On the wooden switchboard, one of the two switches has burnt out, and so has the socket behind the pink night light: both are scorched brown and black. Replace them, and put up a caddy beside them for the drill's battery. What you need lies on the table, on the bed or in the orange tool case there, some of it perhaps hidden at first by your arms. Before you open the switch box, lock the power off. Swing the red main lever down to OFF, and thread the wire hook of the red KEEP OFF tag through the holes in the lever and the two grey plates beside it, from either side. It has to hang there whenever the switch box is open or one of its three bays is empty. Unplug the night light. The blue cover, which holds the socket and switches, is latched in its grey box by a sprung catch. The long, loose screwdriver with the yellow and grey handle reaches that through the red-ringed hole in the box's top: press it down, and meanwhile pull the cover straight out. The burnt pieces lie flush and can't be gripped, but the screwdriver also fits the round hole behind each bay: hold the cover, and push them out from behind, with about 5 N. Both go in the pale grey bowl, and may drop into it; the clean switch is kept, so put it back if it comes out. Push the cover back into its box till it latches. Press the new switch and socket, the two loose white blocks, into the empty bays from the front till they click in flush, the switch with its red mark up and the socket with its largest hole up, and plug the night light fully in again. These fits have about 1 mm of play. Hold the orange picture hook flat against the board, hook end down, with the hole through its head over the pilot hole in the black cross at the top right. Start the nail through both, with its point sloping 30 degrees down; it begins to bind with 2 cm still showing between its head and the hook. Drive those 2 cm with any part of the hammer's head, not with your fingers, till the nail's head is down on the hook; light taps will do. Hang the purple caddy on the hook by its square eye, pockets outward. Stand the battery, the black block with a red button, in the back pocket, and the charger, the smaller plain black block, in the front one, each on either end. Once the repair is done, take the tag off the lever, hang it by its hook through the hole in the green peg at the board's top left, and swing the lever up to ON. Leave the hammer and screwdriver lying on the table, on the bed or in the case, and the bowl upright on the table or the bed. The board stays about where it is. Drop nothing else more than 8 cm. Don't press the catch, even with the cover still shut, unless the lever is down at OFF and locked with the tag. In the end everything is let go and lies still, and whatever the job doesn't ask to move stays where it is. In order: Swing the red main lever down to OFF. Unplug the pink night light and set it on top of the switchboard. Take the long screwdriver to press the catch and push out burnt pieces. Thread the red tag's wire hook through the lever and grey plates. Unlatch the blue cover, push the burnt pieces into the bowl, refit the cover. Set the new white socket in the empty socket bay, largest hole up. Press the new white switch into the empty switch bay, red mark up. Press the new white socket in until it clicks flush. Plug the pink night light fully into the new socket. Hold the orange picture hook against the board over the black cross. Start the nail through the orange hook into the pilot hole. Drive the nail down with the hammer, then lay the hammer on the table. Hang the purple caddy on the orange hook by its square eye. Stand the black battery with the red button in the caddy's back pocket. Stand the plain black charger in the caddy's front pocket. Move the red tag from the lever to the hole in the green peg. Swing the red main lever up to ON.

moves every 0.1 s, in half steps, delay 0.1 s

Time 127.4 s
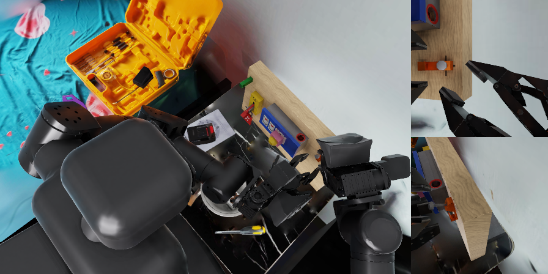C563 R574706342499581559515558420030e564681226 L572722345580517558559499419039e456713362

R427532491494514513500 L426520501485500507500e431530507
R452522494497508507500 L452512499489500505500
R450522498498506508500 L455510507489500505500
R445530498497512511500 L441512515485500507500
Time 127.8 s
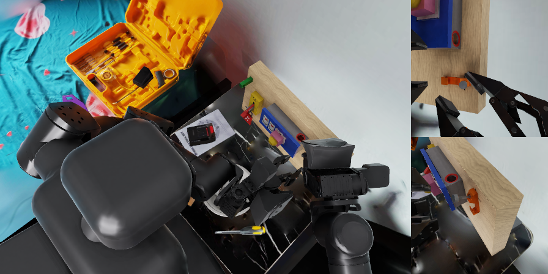C563 R564710341499582557503557418030e563684225 L561724346579524556559495419039e445717364

R426538498497510514500 L428516521484500508500e425518508
R447526497496506509500 L452508510489500505500e444520492
R450526498496508509500 L451512509486500504500
R443530499497512511500 L438512514483500506500
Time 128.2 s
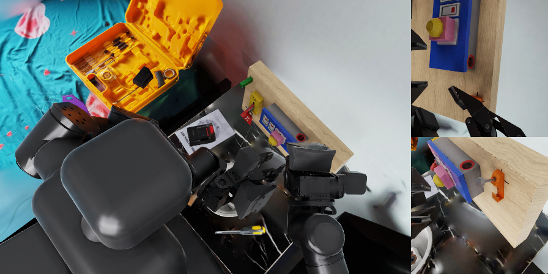C563 R554715341497583555493555417030e561689226 L549727349578533553559489420039e434719366

R425538499495510515500 L430516519482498509500
R447526497496506509500e497512514 L453506512487498506500e447508495
R448524499496508509500e499508517 L452508510486500504500e443508491
R445528498495512510500 L438512514483500506500
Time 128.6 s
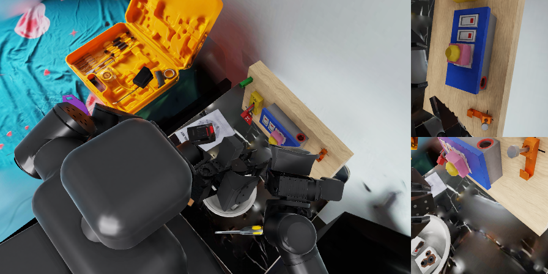C563 R543721341495584553482552416030e558695230 L538729352576542549560483422039e422719368

R427534500495510515500 L428516521484500508500
R448524499496506512500 L453508512489500505500
R447526497493506511500 L452508510487500506500e445490498
R443528499494510513500e493514535 L439510512483500506500e430482501
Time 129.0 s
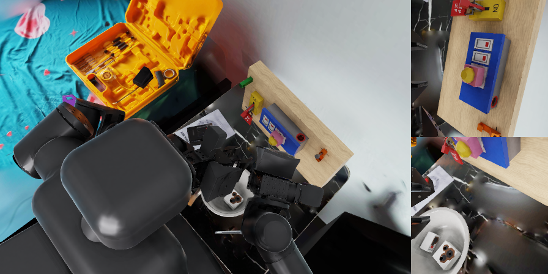C563 R532727341492586551472547416030e556699235 L527731355574550545561478424039e410717371

R425536499493510516500e492516540 L427514519483498506500
R451522497495506510500 L452510513489498505500
R450520498495504510500 L452510510490498506500
R443528499492510514500 L440512513485498507500
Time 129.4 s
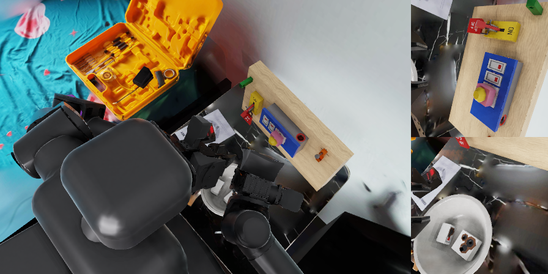C563 R521732340488587548462541417030e554702242 L515733357572557540562473427039e397711373

R426536498490510518500e482520546 L429514518484498508500
R451526497493506511500e492506533 L453508512489500505500
R469516500494502506500 L452508510491498505500
R473512502495504508500 L438512514488496507500e444440511
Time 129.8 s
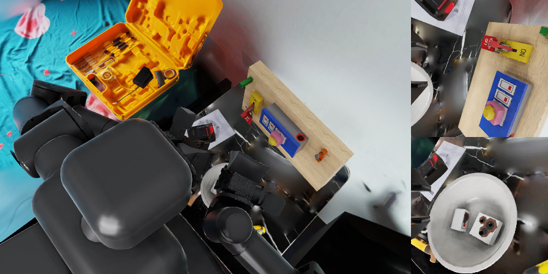C563 R511738340483588544454532417030e551706248 L504735360569564535564469430039e386701377

R465516500496506509500 L428516516488494507500
R476512498497504507500 L452510513493496504500
R476514498495502508500 L451512509493496507500
R474516500495506508500 L438512514490492506500
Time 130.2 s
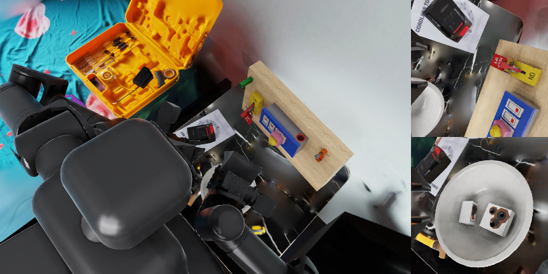C563 R505740340479588542450528418030e548708252 L492737364565568533568467434039e377688380

R467520499494506509500 L428514516491492508500
R476514498494502506500 L450512507493496507500
R483510499496502505500 L450512507494494506500
R483510499497504507500 L438512514494490506500
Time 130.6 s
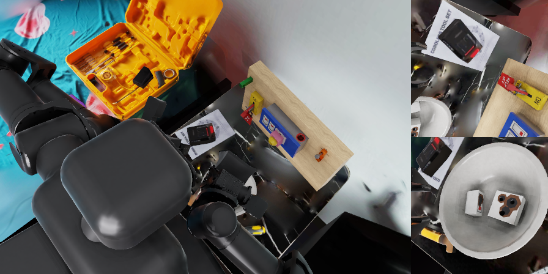C563 R500743340476589540447523418030e545710255 L481739367561572532572466440039e375671385

R476514498497504507500 L424518514495490510500
R485510498498504504500 L448514506495494508500
R485508498496504505500 L448514506497492507500
R481510500497504507500 L436514514498486508500
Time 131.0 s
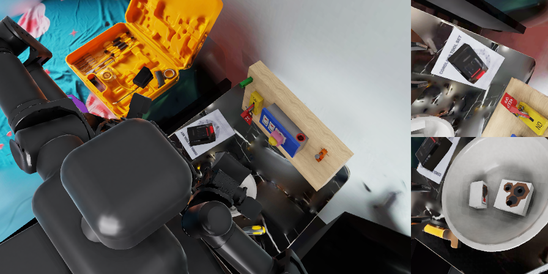C563 R497745340474589539444519419030e542712256 L470741370556575534577467446039e377656390

R477512500497504507500 L424518514497486511500
R486510499496502505500 L450514507497490507500
R486510499496502505500 L449514508500490507500
R483512499496504505500 L437512515502486508500
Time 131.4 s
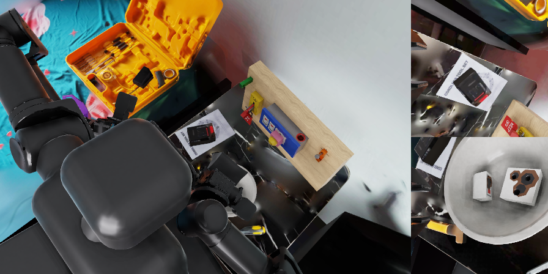C563 R493747340472588537442515420030e540714257 L458743373550578538583470453039e380650391

R478512499497504507500 L420518519502482511500
R486508499498502504500 L445514510500488507500
R487508498498502504500 L446514512501488509500
R488506500498504504500 L436512518504482510500
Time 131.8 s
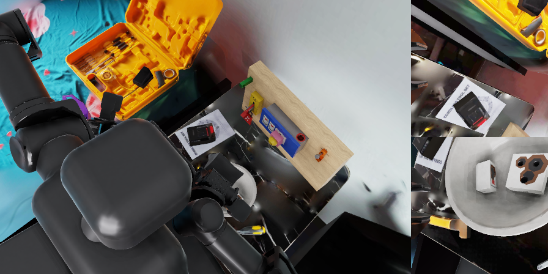C563 R490749340470588536441512420030e537716258 L447745376542580543589474461039e380648391

R487508498496504505500 L423516519505480511500
R493506500 L447512509502488508500
R491506501 L445512510502488508500
R488506500498502504500 L435512516504482507500
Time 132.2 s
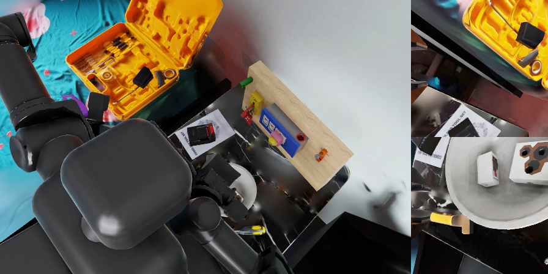C563 R487750340468588535439509421030e535717258 L435747379533581550594480471039e379648390

R487508498499504505500 L422518517504480510500
R493506500 L448512511502488508500
R488508500498502504500 L454510509502488508500
R484508500496504505500 L449510512504486507500
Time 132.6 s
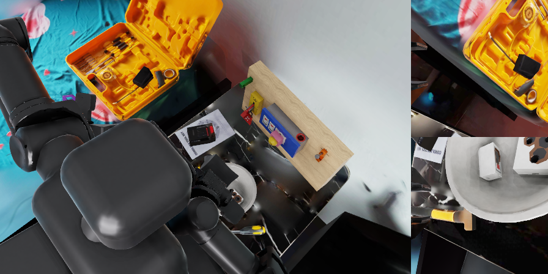C563 R485751340467588535438507422030e533718258 L424749382523581555597485481039e378650390

R480512498495504508500 L440512513504484507500
R478512499497504507500 L437512513504484507500
R478512499496504505500 L445510510502486508500
R478512499494504506500 L454508509501490506500
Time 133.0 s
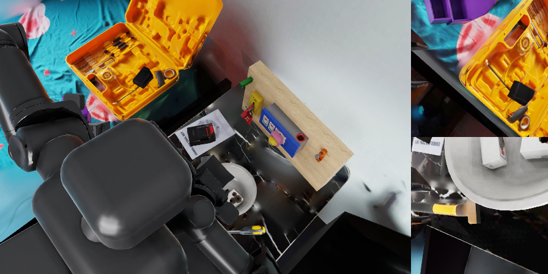C563 R481753340464587533436503423030e529720259 L413751385513580559599490492039e376652389

R488508500 L459508509503490505500
R497504499 L457508510503490505500
L459508509501490506500
L459508509501490506500
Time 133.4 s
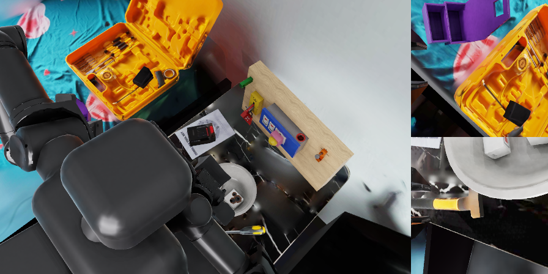C563 R479754340463587532435500424030e527721259 L405752387506579561600493499039e375653388

L465506508503492505500
L470506504502492503500
L474504504502492503500
L473504505500494504500
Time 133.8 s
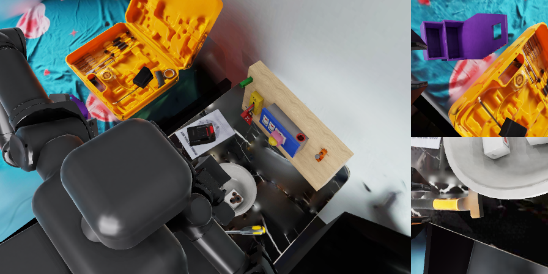C563 R479754340463587532435500424030e527721259 L399753389500578563600496505039e374654387

L473504505502494503500
L473504505502494503500e489496490
L476504503502494503500e489496490
L479502504500494504500
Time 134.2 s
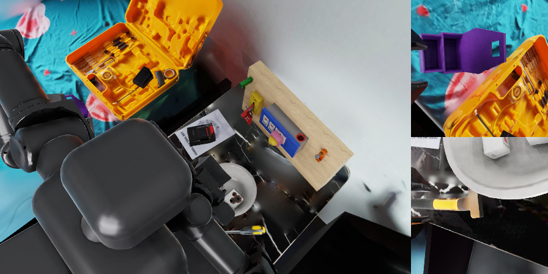C563 R479754340463587532435500424030e527721259 L394754390496577564600498510039e373654386

L483502503
L484502505501496502500
L482502504
L482502504501496502500
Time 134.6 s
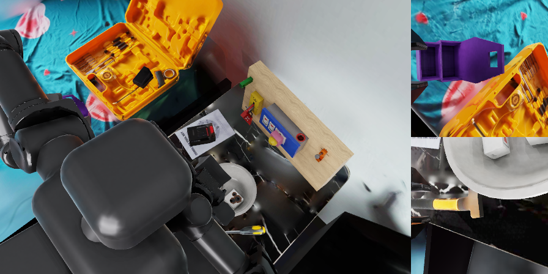C563 R479754340463587532435500424030e527721259 L391755391493577564599499512039e373654386

L487502501
L493502500
L495500499
L495500499
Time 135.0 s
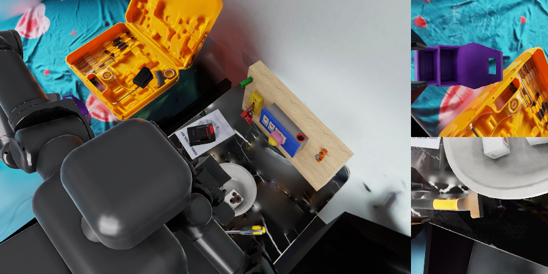C563 R479754340463587532435500424030e527721259 L390755391492576564599499514039e372654386

L495500499
hold
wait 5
R496512505501500502513 L500500500500500500540
R493524507503500501513 L500500500500500500540
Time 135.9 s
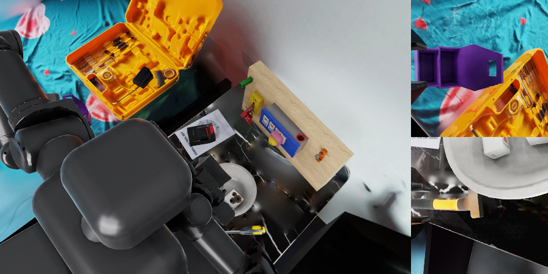C563 R479755340463587532435500424032e527721259 L389755391491576564599499514044e372654386

R490532506500500500509 L500514504500500500535
R489532505 L501526509501500502517
R490526506 L503532512500502500507
R490522506e473512486 L504532514
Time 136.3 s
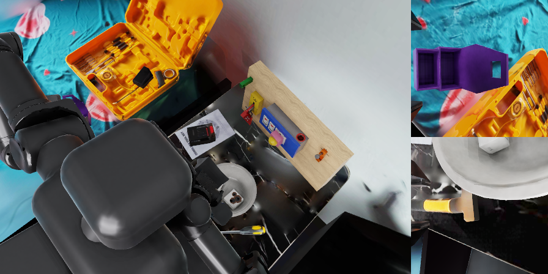C563 R478761342463587533435501424042e523723257 L388758392491576564599500514084e372656385

R491520505e471512487 L503526512
R490522504 L505522511
R492518502 L504520510
R493512504 L504518507
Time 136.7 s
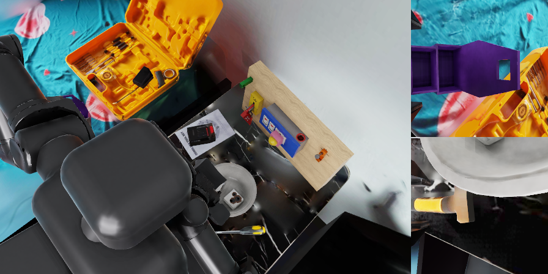C563 R476765343463587533435501424042e519725255 L388763394491577564599500514085e371658385

R495508503 L504512507
R495508503 L502512508
R494510506 L502512508
R495508503 L502508503
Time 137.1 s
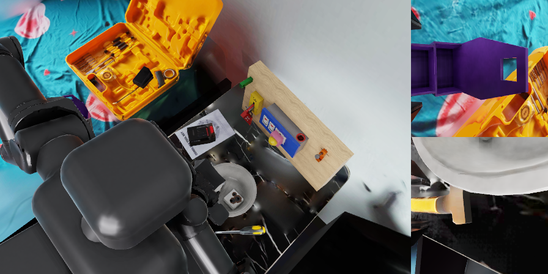C563 R476767343463587533435501424042e518726254 L388766396491577564599500514085e371660384

R497502502e489504493 L505508504
L503512505
L503510505
L504504502
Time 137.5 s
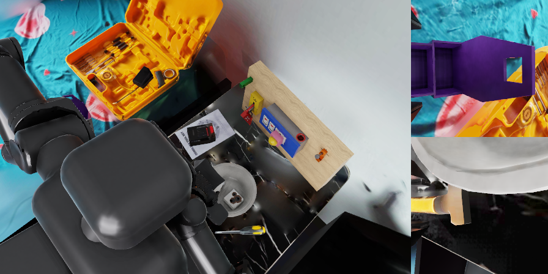C563 R475768344463587532435500424042e516726254 L388768396491576564599500514085e371660384

L505502501
L504500500
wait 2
R500500500501500502460 L503502501500500500460
R500500500501500502460 L503502501500500500460
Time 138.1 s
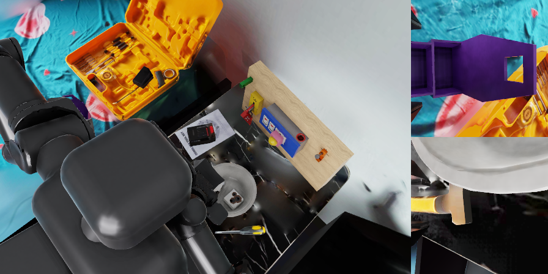C563 R475768344462587533435500424036e516726254 L388768397491576564599500513081e371661384

R502502499500502500470 L503500501500500500460
R502500499500502500484 L503500501500500500460
R502500499500500500484 L503500501500500500460
R502502499499500498484 L503500501500500500460
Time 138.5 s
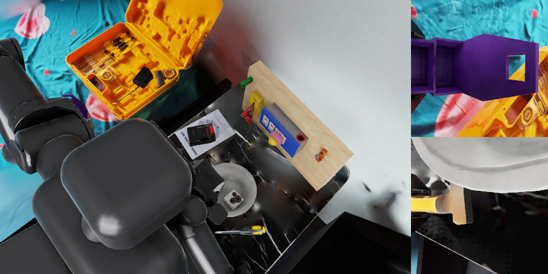C563 R475768344462586533435500424018e515727253 L388768397491576564599501514061e371661384

hold
hold
hold
hold
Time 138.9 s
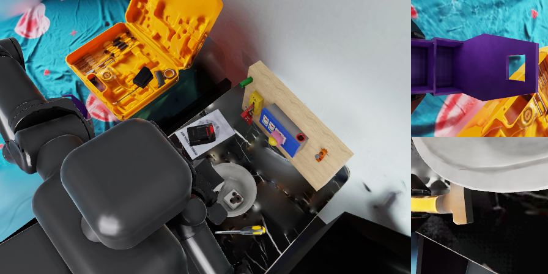C563 R475767344462587533435500424018e516726254 L388768397491576564599501514061e371661384

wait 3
R508454498505498497490
R513406499509494495490
R526386508522486486490
R540394511531480478490
R544414503530480477490
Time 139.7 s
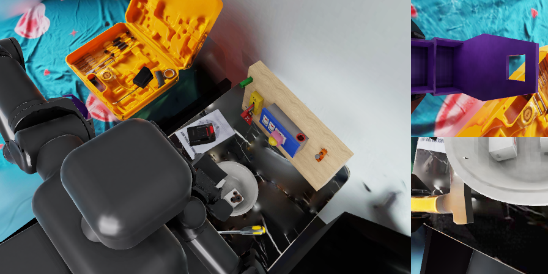C563 R479753343466586537439510421018e525722257 L388768397491576564599501514061e371661384

R542420503530480477490
R540432501531478478490
R542440500531478478490
R547452500529482478490
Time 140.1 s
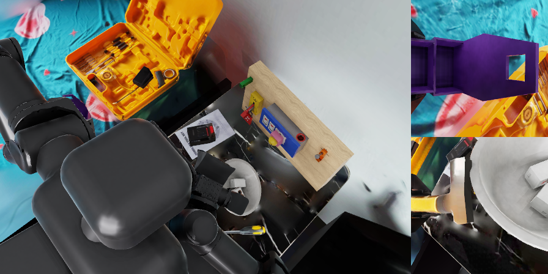C563 R487739343473582550455536418018e537716253 L388768397491576564599501514061e371661384

R545458501529482478490
R544464499530480480490
R546466498530482480490
R546470498529482478490
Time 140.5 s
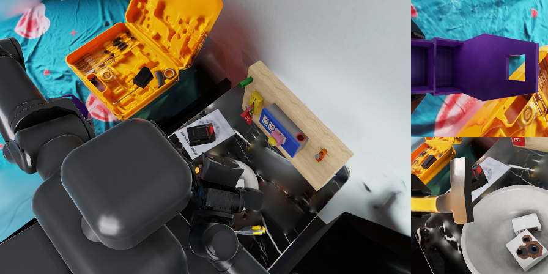C563 R496732343478574563474558423018e546711240 L388768397491576564599501514061e371661384

R543472497529482478490
R545472496529482478490
R546470498529482478490
R546470498529482478490e518452437
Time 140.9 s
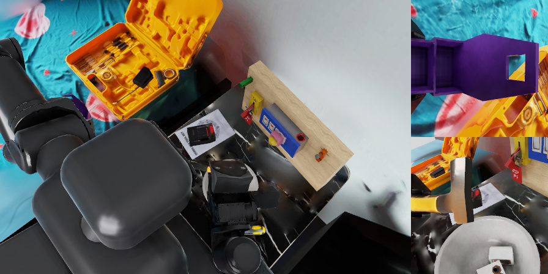C563 R505728343479564574494575434018e552702226 L388768397491576564599501514061e371661384

R548472499529482478490e513452445
R548476499529482478490
R547476497526482477490
R548474499528482476490
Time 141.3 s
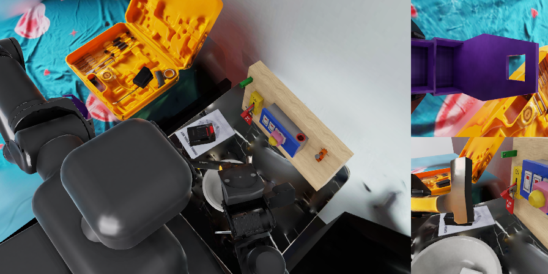C563 R513723343477551583514586451018e555692216 L388768397491576564599501514061e371661384

R548470501528482476490
R547474500528482476490
R547472500529482478490
R546474498529482478490
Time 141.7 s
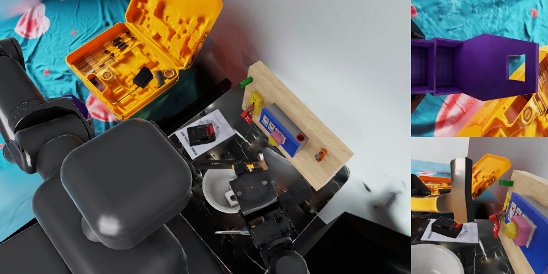C563 R522719342472538588534590472018e557684211 L388768397491576564599501514061e371661384

R547472500529482478490
R547472500528482476490
R547472500528484476490
R547474500527482479490
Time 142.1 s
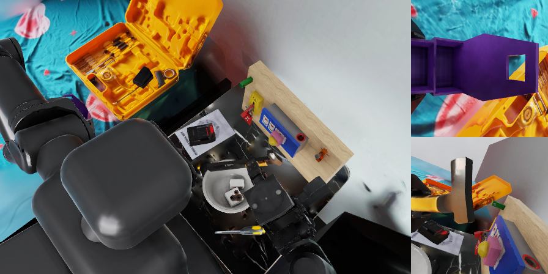C563 R530714342465525590551586496018e558679209 L388768397491576564599501514061e371661384

R544478499527482479490
R548486501529482478490
R543492502530482480490
R543508502527482479490e498528520
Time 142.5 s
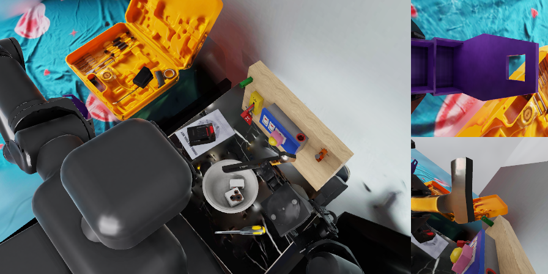C563 R539712341456513589563575520018e559679210 L388768397491576564599501514061e371661384

R543516502527482479490
R540526501526484482490
R536528501524486485490
R524524502517490490490
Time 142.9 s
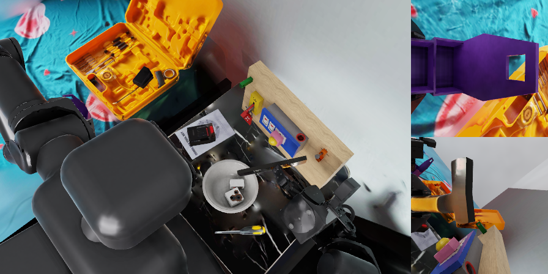C563 R548716340445505584569559542018e559685215 L388768397491576564599501514061e371661384

R520518506510494494490
R516510511506496499490
R515506512504498500490
R512500512506498499490
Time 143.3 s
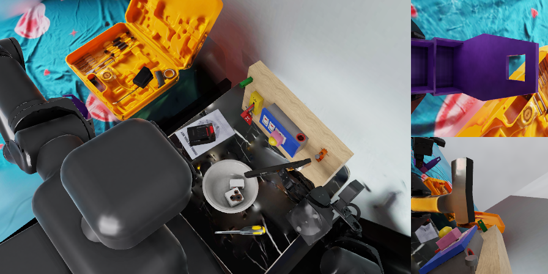C563 R552722341442503582570553548018e559689220 L388768397491576564599501514061e371661384

R510500508506498499490
R508498509
R508500509504498500490
R508498509504496500490
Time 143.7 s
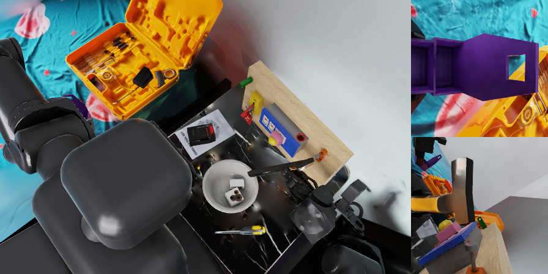C563 R555723342442502581570551549018e559690223 L388768397491576564599501514061e371661384

R504496507
R500492504
R498492504
R497492502
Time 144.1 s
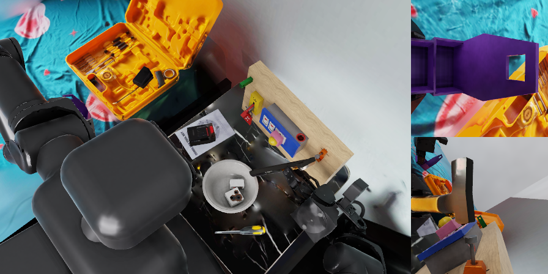C563 R556724343441501581570551550018e559691225 L388768397491576564599501514061e371661384

R498492501
R498492501
R498494501
R498494501
R498492501
R498492501
R498494501
R498494501
R498492501
R498492501
R506496506504500500490
R512496509508502502490
R527498521505502501490
